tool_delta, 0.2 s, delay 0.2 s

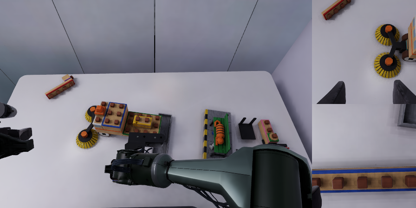R -57 621 166, 0 98 22, 100 1 -1, 90. L -331 427 202, 4 72 70, 100 -2 -4, 46. Camera 704, 0 83 55, 100 0 0

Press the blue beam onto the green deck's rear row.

R486493503500499499501 L500500500500500500501
